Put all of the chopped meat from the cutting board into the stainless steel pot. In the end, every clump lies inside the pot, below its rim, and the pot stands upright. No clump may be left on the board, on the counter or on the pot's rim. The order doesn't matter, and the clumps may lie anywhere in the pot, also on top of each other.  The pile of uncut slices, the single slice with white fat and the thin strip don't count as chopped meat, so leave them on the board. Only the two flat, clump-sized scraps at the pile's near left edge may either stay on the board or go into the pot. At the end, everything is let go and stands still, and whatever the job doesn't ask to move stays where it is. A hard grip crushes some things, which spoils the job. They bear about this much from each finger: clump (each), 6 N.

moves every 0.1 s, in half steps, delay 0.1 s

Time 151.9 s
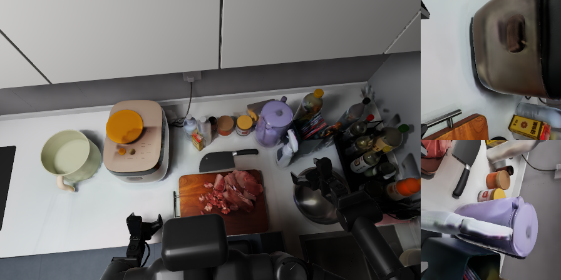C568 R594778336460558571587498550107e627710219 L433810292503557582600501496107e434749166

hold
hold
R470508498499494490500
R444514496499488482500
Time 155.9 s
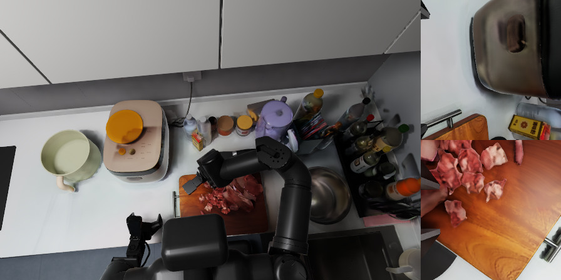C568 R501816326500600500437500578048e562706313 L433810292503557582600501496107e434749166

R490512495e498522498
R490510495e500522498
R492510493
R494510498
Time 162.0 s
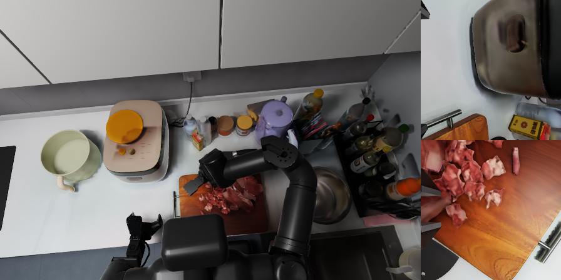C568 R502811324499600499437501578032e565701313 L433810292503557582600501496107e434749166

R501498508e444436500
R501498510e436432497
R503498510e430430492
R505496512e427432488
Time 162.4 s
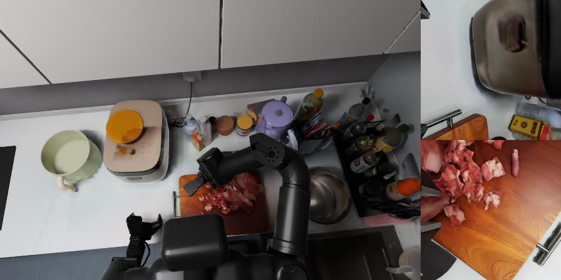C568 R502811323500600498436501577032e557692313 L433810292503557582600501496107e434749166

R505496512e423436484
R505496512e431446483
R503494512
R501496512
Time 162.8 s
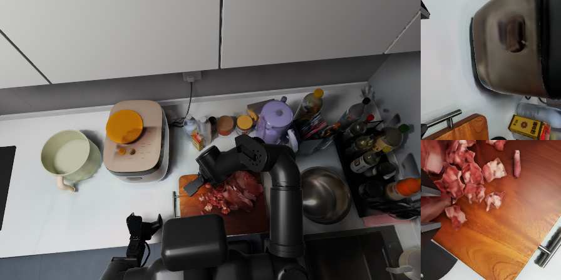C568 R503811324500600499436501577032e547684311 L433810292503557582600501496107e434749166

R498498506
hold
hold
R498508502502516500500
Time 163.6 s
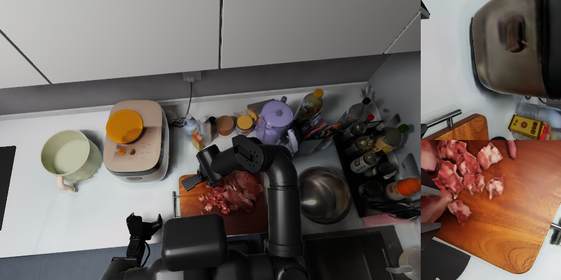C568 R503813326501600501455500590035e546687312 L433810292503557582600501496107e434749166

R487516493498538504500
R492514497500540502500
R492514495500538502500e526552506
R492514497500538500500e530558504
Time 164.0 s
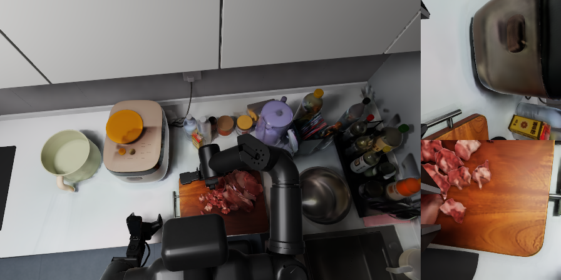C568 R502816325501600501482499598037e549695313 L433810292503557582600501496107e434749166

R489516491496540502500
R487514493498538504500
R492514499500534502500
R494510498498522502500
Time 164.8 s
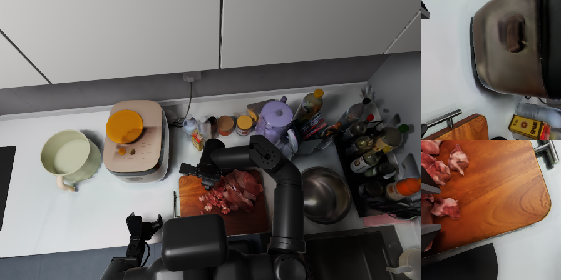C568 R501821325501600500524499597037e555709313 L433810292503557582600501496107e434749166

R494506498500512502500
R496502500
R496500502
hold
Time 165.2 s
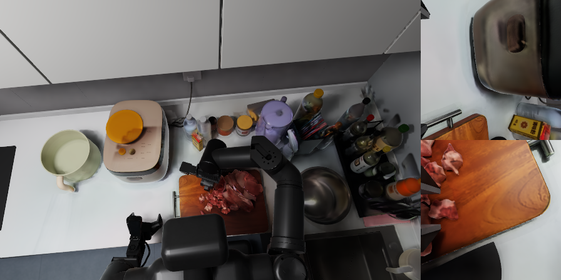C568 R500822325500600500530500595037e556712313 L433810292503557582600501496107e434749166

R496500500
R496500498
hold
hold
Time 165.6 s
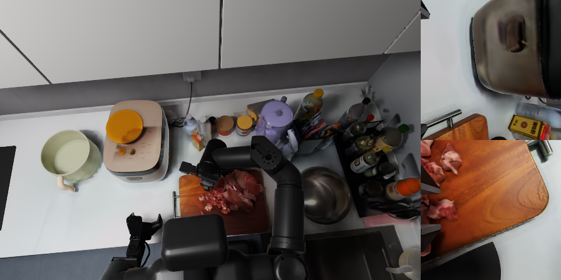C568 R500822325500600500531500595037e556712313 L433810292503557582600501496107e434749166

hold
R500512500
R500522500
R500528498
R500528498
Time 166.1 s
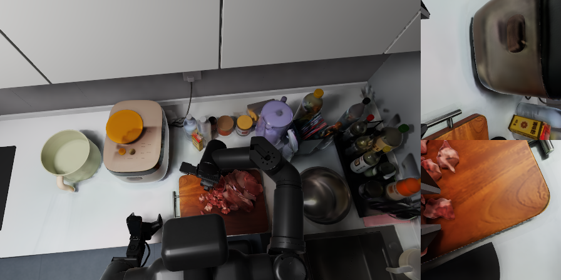C568 R500824325500600501531499595037e555713313 L433810292503557582600501496107e434749166

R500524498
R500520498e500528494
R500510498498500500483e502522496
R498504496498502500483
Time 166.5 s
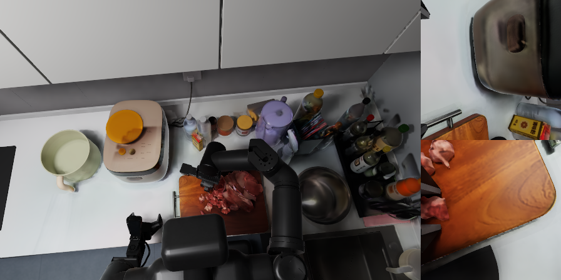C568 R500829325500600501530500595035e554717312 L433810292503557582600501496107e434749166

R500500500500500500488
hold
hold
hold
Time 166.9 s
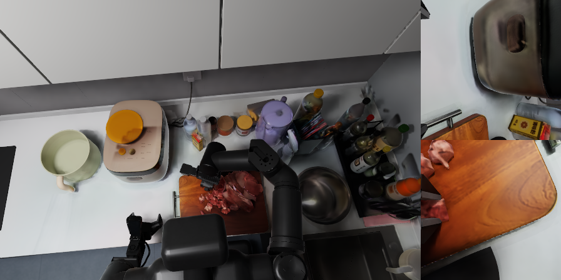C568 R500829325500600500530500595022e555717312 L433810292503557582600501496107e434749166

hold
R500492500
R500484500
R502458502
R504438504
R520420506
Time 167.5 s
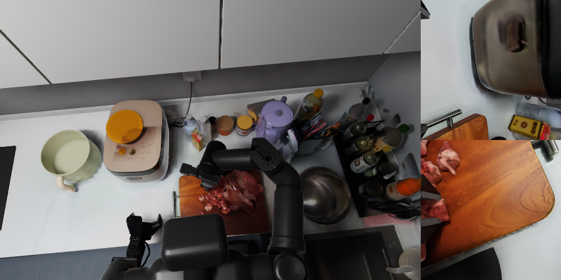C568 R500824324500600499530501595022e557715312 L433810292503557582600501496107e434749166

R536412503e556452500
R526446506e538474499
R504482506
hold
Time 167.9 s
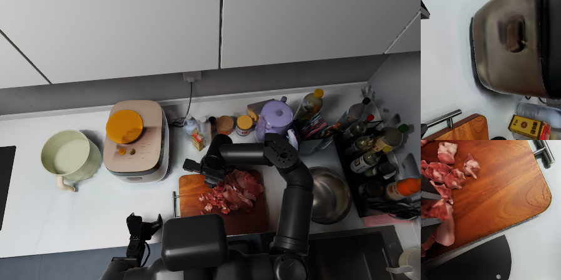C568 R505811324500600500530500595022e565707313 L433810292503557582600501496107e434749166

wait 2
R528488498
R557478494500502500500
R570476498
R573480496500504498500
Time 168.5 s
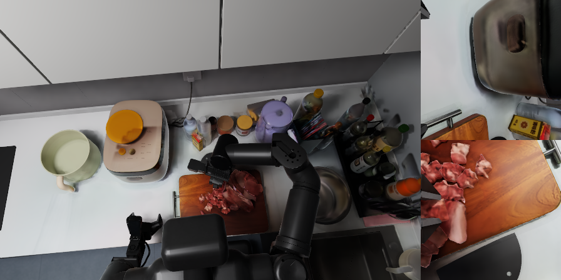C568 R511808323500600500531500595022e571706311 L433810292503557582600501496107e434749166

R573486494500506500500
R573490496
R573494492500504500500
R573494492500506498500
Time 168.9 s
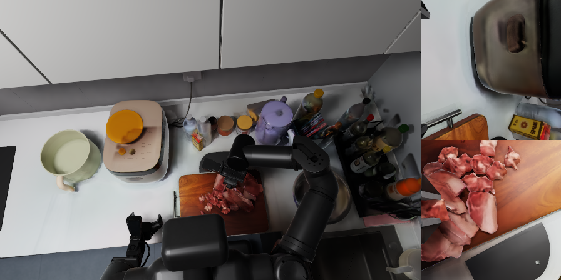C568 R526806322499600500533500594022e585703307 L433810292503557582600501496107e434749166

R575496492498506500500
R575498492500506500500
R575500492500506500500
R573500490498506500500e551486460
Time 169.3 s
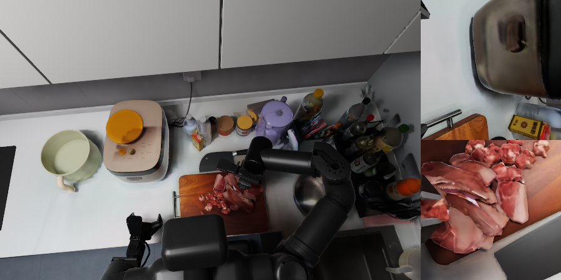C568 R541805321500600500537500593022e597702300 L433810292503557582600501496107e434749166

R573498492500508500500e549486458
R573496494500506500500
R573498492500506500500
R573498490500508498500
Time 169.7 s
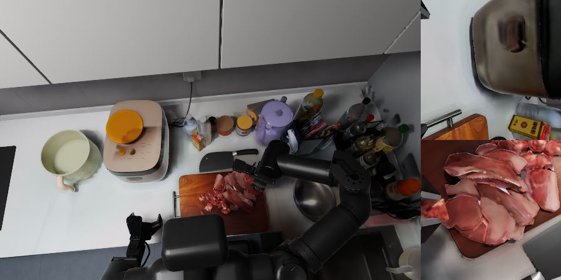C568 R555805319500600500540500592022e608700291 L433810292503557582600501496107e434749166

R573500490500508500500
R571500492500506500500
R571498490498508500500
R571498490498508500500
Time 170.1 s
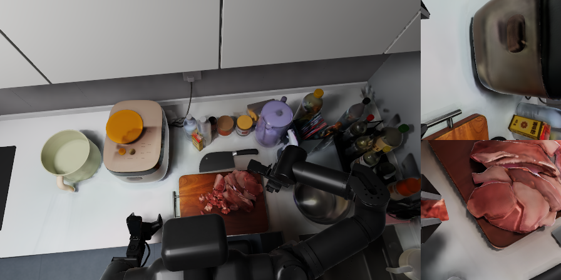C568 R570804318500600500544500590022e617700280 L433810292503557582600501496107e434749166

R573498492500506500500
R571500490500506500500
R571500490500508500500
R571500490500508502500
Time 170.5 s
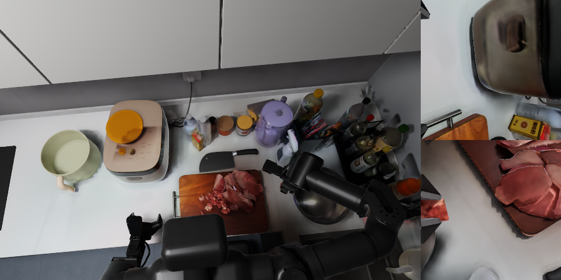C568 R585804317501600500547500588022e623702267 L433810292503557582600501496107e434749166

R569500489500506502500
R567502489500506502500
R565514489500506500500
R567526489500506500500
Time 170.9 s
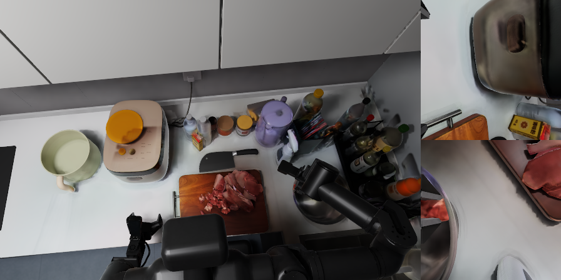C568 R600804315500600500550500586022e627706254 L433810292503557582600501496107e434749166

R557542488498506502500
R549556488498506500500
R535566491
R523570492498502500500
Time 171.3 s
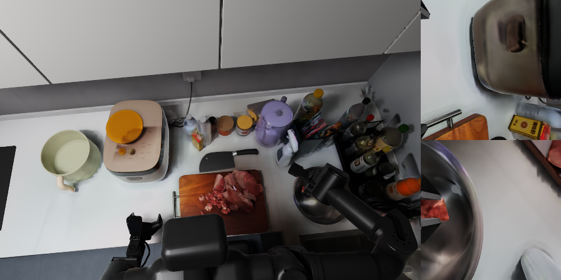C568 R610813314500600501553499585022e628708251 L433810292503557582600501496107e434749166

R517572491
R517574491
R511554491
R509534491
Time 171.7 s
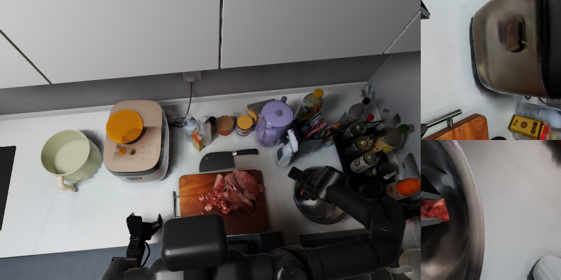C568 R612827314499600501554500584022e626707260 L433810292503557582600501496107e434749166

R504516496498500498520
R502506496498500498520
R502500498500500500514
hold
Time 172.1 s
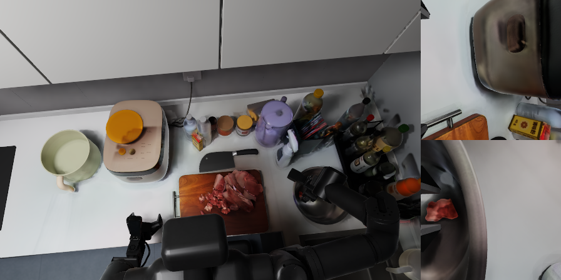C568 R613830313500600500554500584039e625707264 L433810292503557582600501496107e434749166

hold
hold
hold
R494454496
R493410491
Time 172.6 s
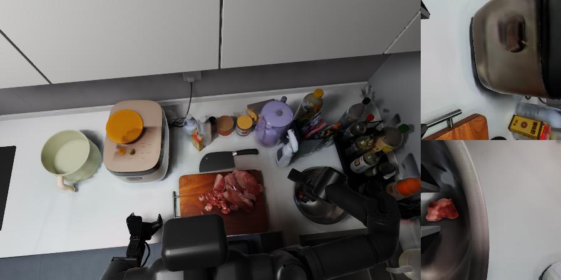C568 R613828312500600499554500584041e625708261 L433810292503557582600501496107e434749166

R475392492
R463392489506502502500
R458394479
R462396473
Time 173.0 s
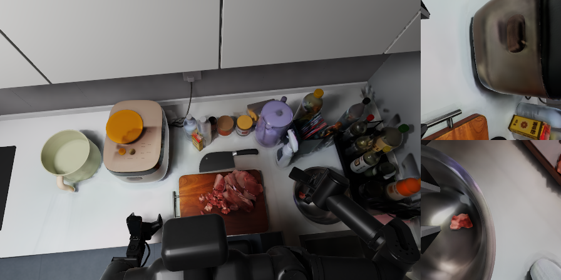C568 R609807308501600499554501584041e629711244 L433810292503557582600501496107e434749166

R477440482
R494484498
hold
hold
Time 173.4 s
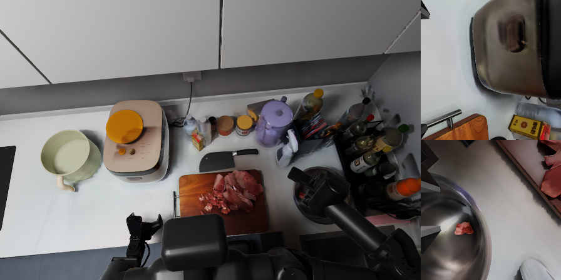C568 R605797305500600500554500584041e629711237 L433810292503557582600501496107e434749166

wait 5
R498500502e500498504
R487502509500494500500e501494518
R472504522500486500500e501488536
R455506533500480500500e500484556
R441508537500476500500e496480572
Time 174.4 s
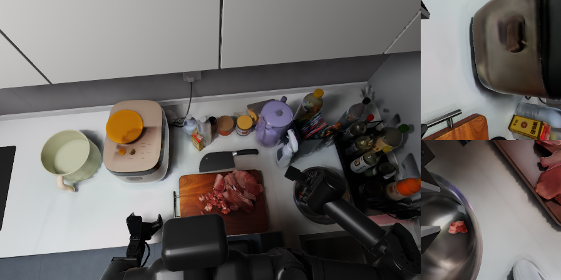C568 R601798308500600500549500587041e629710242 L433810292503557582600501496107e434749166

R427510540502472500500e489476585
R413514539502468500500e480472599
R397520530500466502500e469472610
R386522523498464502500e457472617
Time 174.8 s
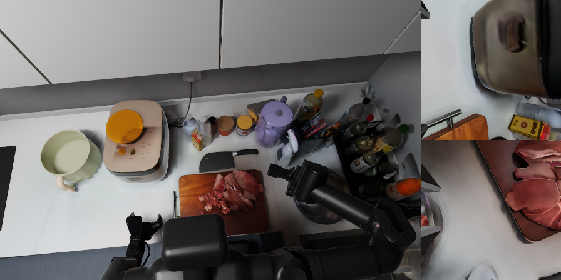C568 R585801316499600501531499595041e626705260 L433810292503557582600501496107e434749166

R380520519500464502500e442472620
R371524506498466502500e428476619
R372528490498466502500e415478616
R367528477498466502500e401482609
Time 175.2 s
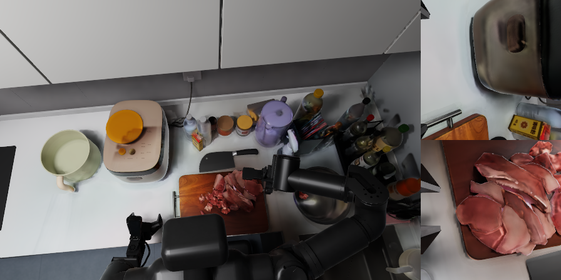C568 R560805318496600500508500600041e613700284 L433810292503557582600501496107e434749166

R374530464496470500500e390486600
R379530454498472500500e383490589
R390528445498474500500e378494575
R399528438498478498500e377498560
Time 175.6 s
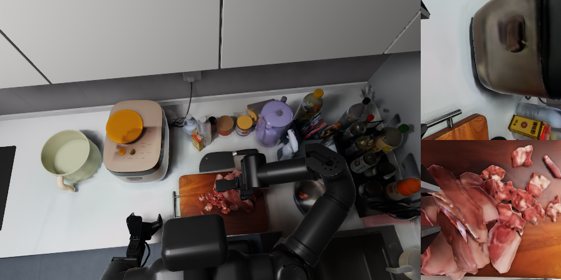C568 R534811311495600499489501599041e591697303 L433810292503557582600501496107e434749166

R411526437500480496500e376502548
R421524434500482496500e381504535
R435522437500484496500e390506523
R446520442500486496500e403506512
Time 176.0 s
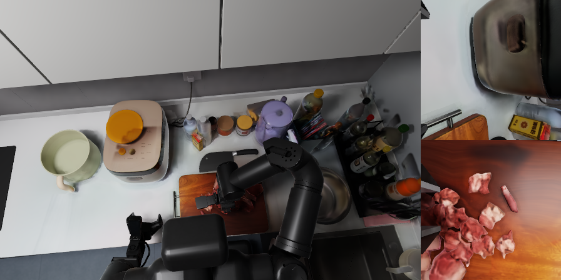C568 R516816298497600498477501597041e567697312 L433810292503557582600501496107e434749166

R458516449502488496500e415506505
R469512457502490496500e432506501
R478510468500492498500e452504500
R487506483e472502500
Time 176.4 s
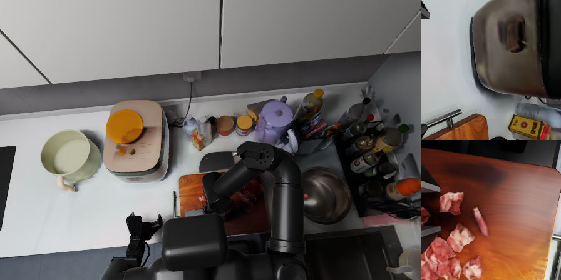C568 R507818289499600499470500595041e552698313 L433810292503557582600501496107e434749166

R496504494e488502499
hold
hold
hold
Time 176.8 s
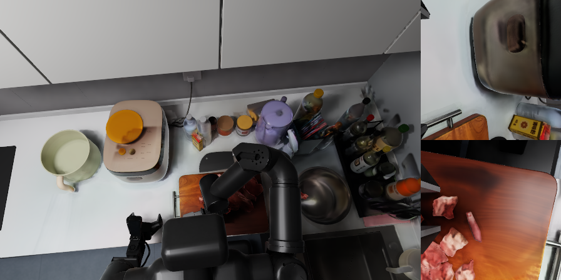C568 R506819287500600499469500595041e549699313 L433810292503557582600501496107e434749166

hold
R502512498
R502522498
R502528496e516550501
R500530496e524558500
R499528492
